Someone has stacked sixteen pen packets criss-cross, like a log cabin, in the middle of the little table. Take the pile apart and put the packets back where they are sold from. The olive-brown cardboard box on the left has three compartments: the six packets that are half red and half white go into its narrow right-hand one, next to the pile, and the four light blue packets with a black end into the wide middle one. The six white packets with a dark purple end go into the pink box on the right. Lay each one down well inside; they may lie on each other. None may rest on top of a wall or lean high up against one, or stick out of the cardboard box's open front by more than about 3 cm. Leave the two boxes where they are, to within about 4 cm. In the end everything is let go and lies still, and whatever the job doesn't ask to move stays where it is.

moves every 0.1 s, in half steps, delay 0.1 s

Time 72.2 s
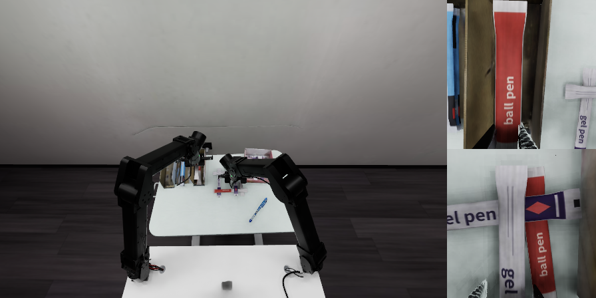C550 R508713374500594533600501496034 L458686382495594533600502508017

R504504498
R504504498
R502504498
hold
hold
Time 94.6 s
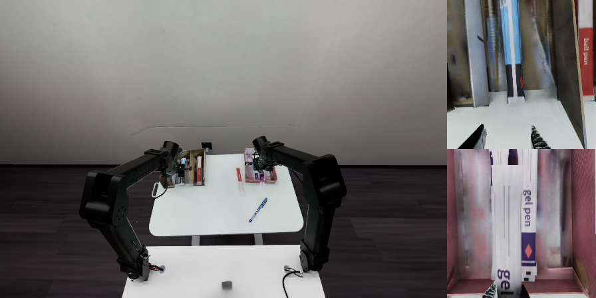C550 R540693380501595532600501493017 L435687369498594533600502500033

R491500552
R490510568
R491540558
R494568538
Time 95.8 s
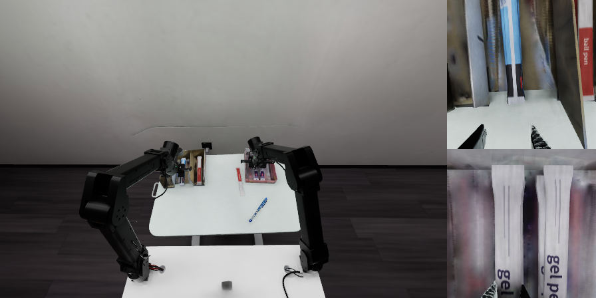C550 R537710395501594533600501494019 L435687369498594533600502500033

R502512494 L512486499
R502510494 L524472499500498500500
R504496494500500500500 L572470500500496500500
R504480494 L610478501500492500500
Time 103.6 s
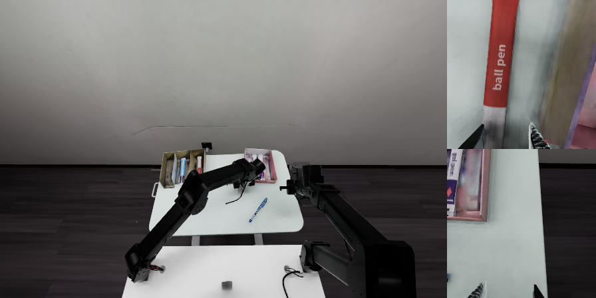C550 R572685350499583555600502498034 L516712369493594533598501517032

L492512498
L492510498
L492510498
L492510498
L494508500
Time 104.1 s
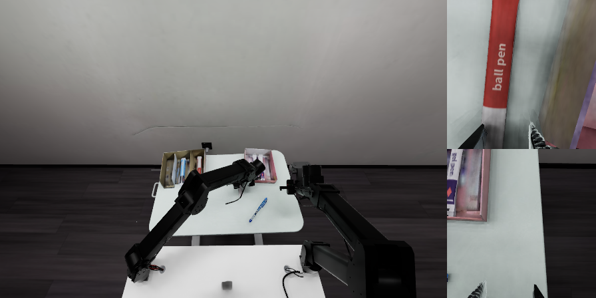C550 R572685350499583555600502498034 L516712368493594533598501517032

L496506500
L496504498
L498504498
L498504498
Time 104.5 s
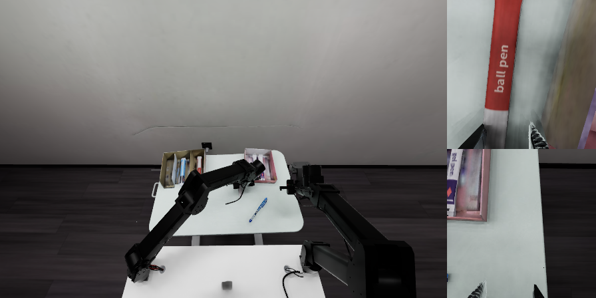C550 R572685350499583555600502498034 L515713369492594534598502518032

L498504498
L498502498
L498502498
L498502498
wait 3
L494502498500506502500
L488502497500512502500
L486502497500516500500
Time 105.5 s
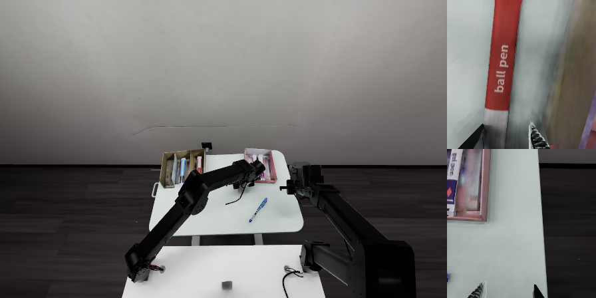C550 R572685350499583555600502498034 L515713368492594535599502515032

L486502497498514500500
L492502500498510500500
L496502500
hold
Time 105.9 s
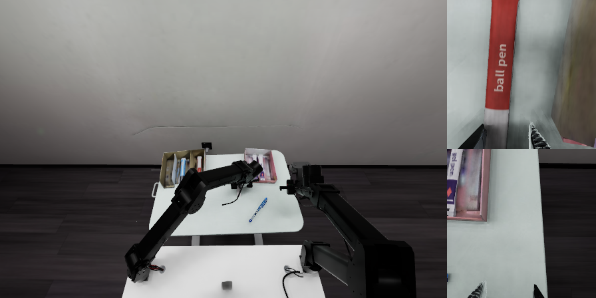C550 R572685350499583555600502498034 L513713368494594535600503509032

hold
hold
hold
hold
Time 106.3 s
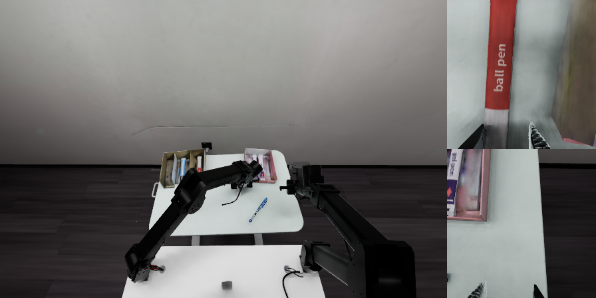C550 R572685350499583555600502498034 L513713368494594535600503508032

hold
hold
L494502500498502500500
L488502497498504500500
L486502497500506500500
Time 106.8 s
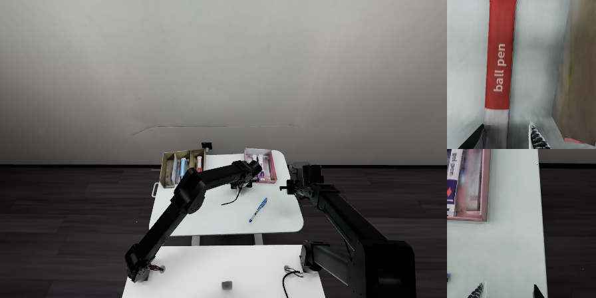C550 R572685350499583555600502498034 L513713368495594534600502508032

L488502497
L494502498
hold
hold
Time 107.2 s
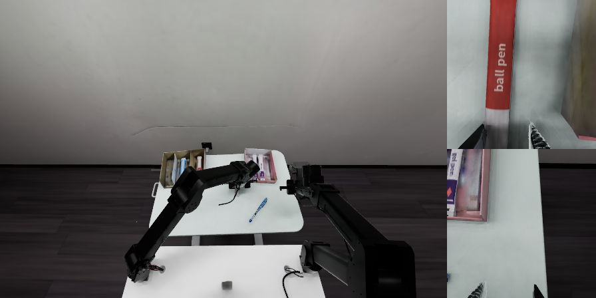C550 R572685350499583555600502498034 L511713368496594535600502505032

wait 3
L494502498498504502500
L490502499498506500500
L488502499498506500500
L490502499500506500500
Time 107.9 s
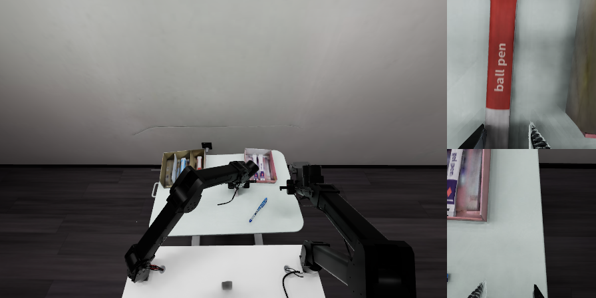C550 R572685350499583555600502498034 L510713367497594534600502503032

L494502500
hold
hold
hold
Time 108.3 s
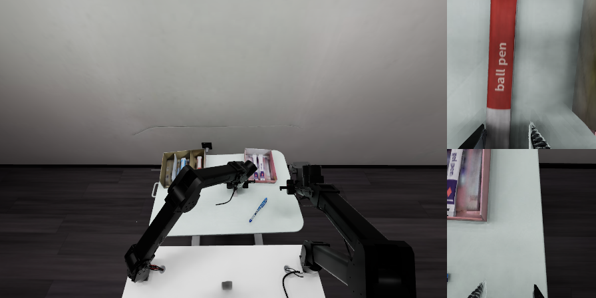C550 R572685350499583555600502498034 L509713367498594535600502501032

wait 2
L494502500500502500500
L490502497
L488502499500504502500
L490502499
L496496504
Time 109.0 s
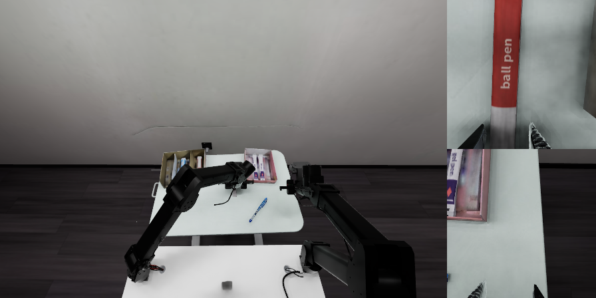C550 R572685350499583555600502498034 L507714367499594534600502499032

L498496502
L498496502
L498496504
L498498502
L498498502
L498498504
L498498504
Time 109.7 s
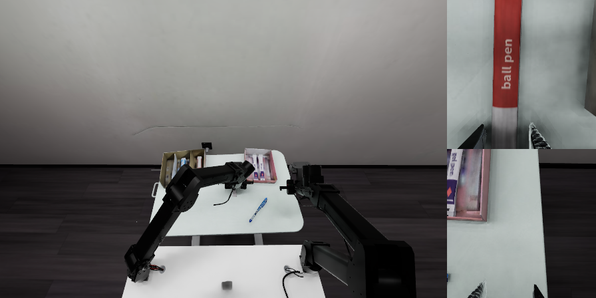C550 R572685350499583555600502498034 L507714367498594534600502499032

hold
hold
hold
L502498502500502498476
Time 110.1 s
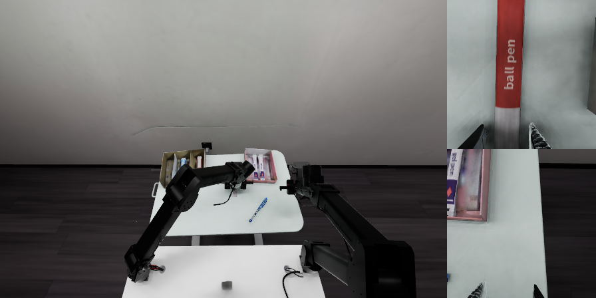C550 R572685350499583555600502498034 L507714367498594534600503499032

L502500502500502498476
L504500500500500498486
L504500500500500498492
L502500500500500498492
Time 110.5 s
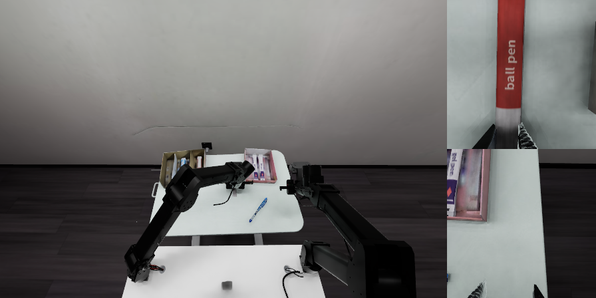C550 R572685350499583555600502498034 L506714367498594534600503498017

L502500500500500498493
L498482500
L490466499
L453442509500498498490
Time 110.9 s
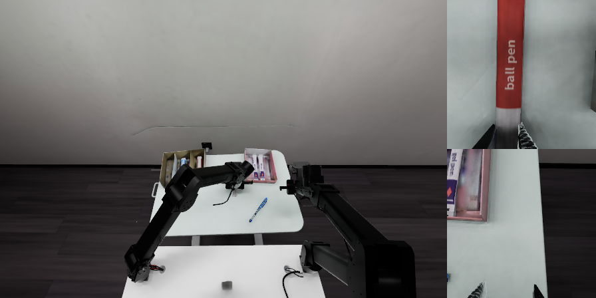C550 R572685350499583555600502498034 L504713367496594533600505499017

L428422524502496496490
L410416539504494494490
L399424542504496494490
L395432540502498496490
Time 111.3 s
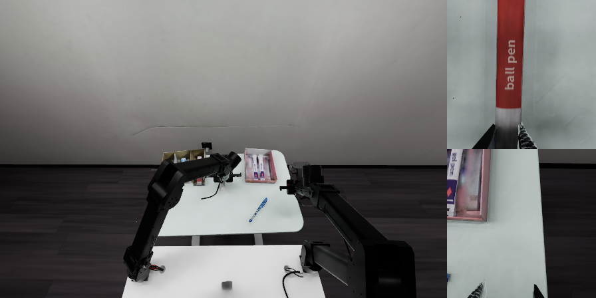C550 R572685350499583555600502498034 L488702371495594533600504503017

L399432540502498496490
L401434540502498496490
L404438538502498496490
L432454528
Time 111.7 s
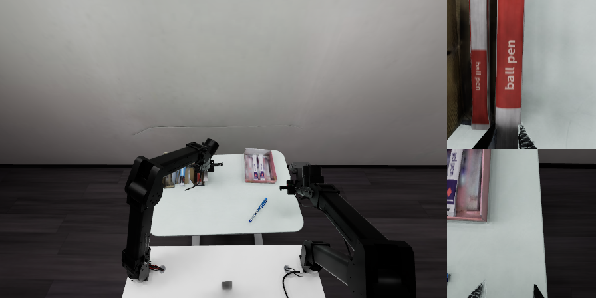C550 R572685350499583555600502498034 L464690379493594532600504509017

L459464520
L493476512502504494490
L506480508504502494490
L514484507504502496490
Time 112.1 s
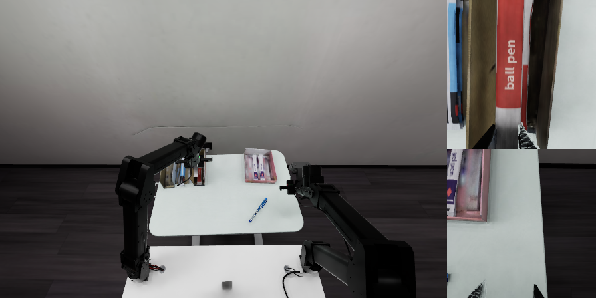C550 R572685350499583555600502498034 L457688381493595531599504509017

L514484507504502496490
L514484507506502496490
L512486509506502496490
L512486509504502496490
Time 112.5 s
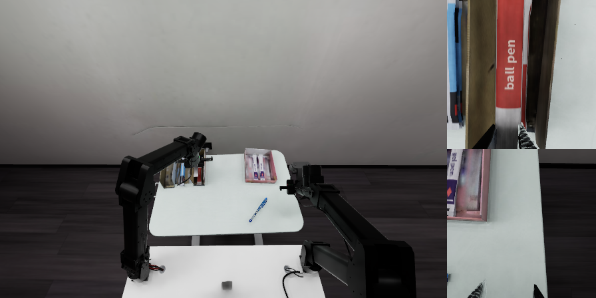C550 R572685350499583555600502498034 L458687381494595532600504509017

L506492504
L504496502
hold
hold
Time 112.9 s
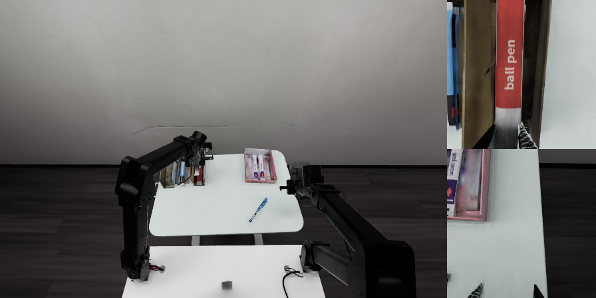C550 R572685350499583555600502498034 L458686382495594533600502508017

L500516504494500500490
L500534506486500497490
L497566510474500498490
L494588508466500498490
L494572502472500500490
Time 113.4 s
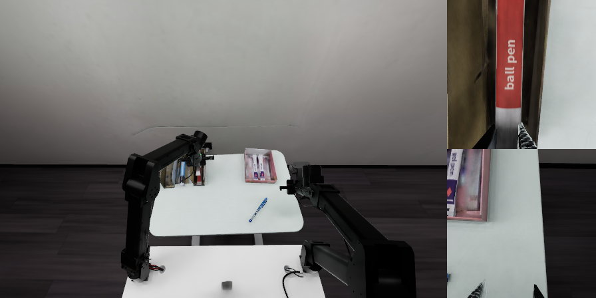C550 R572685350499583555600502498034 L459695385497598522600501508017

L496546496482502501490
L498520498492502500490
L500516498
L496514496496500500514
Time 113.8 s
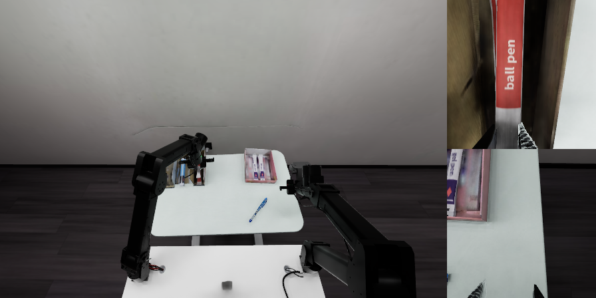C550 R572685350499583555600502498034 L459700385497599515600501507017

L496512498498498502505
L496510498
L496510498
L496496498
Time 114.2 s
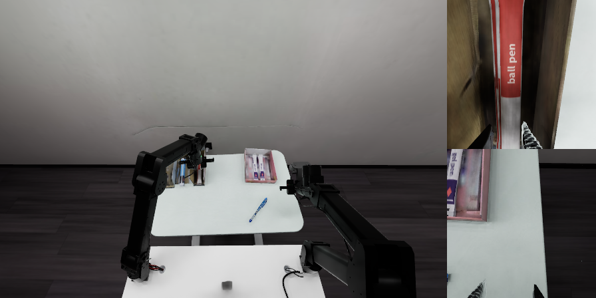C550 R572685350499583555600502498034 L459700385498599515600501507022

L496480498500500502500
L488446491516502503500
L483416485530502504500
L468410472540504502512
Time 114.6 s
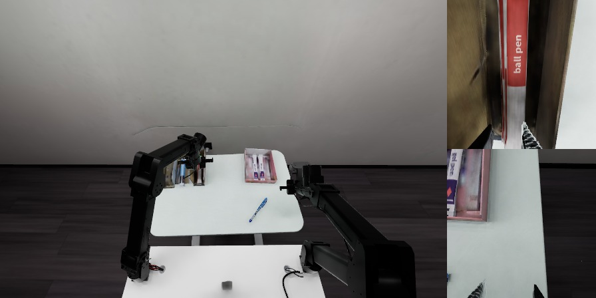C550 R572685350499583555600502498034 L457693382497598521600502506022

L452428459542506502512
L429458440536508502507
L420468435534508502500
L408480424530510502500
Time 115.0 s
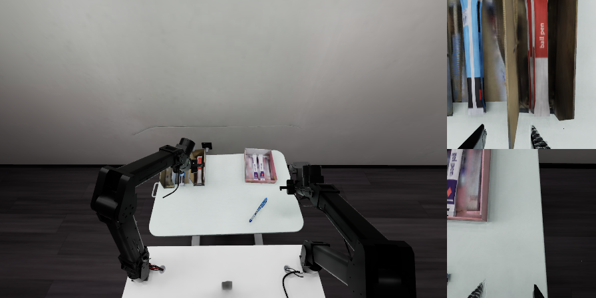C550 R572685350499583555600502498034 L447683371498591540600501503032

L405488416526512502500
L409498416520514499500
L415504421518514499500
L441506444512512499500
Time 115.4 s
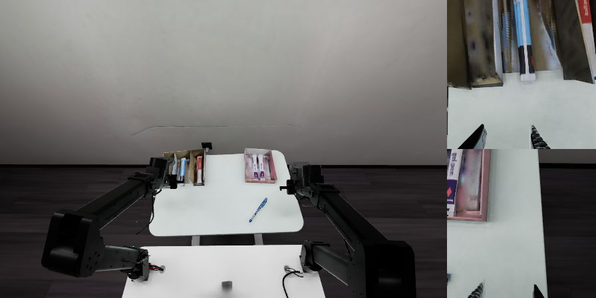C550 R572685350499583555600502498034 L426682351500584554600501497032

L464504464508510500500
L487500487506508498500
hold
L502500504
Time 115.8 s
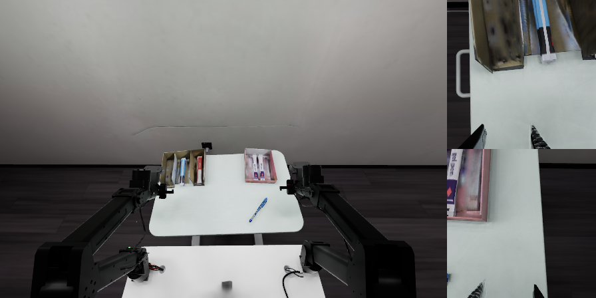C550 R572685350499583555600502498034 L421683346502582556600502494032

hold
hold
hold
hold
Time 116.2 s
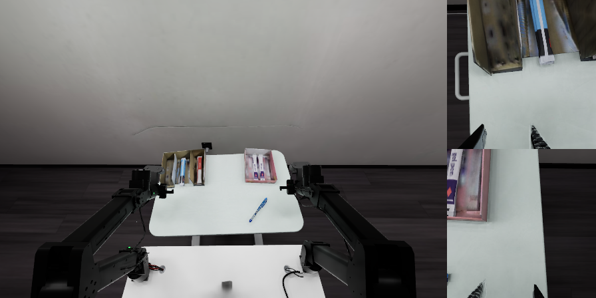C550 R572685350499583555600502498034 L421682346503582557600501493032

hold
hold
hold
hold
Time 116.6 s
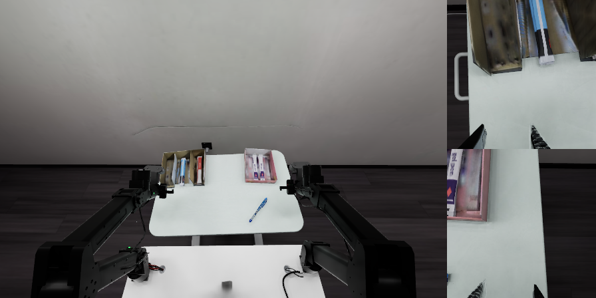C550 R572685350499583555600502498034 L421683346503582557600501493032

hold
hold
hold
hold
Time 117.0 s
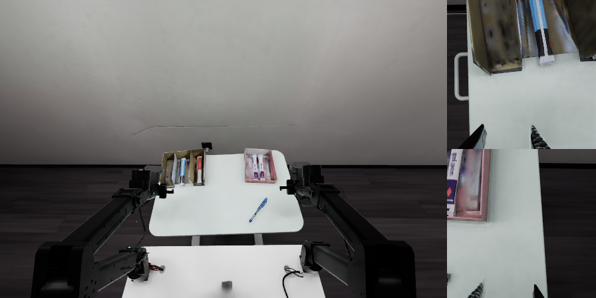C550 R572685350499583555600502498034 L421683346503582557600501493032

hold
hold
hold
hold
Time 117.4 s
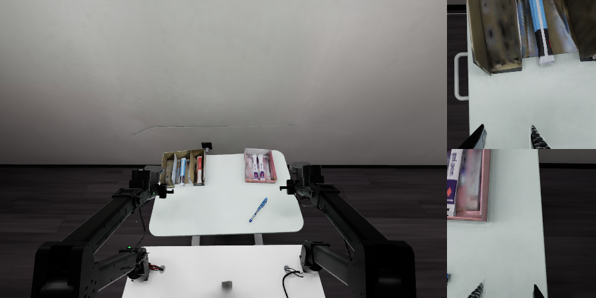C550 R572685350499583555600502498034 L421683346503582557600501493032

done
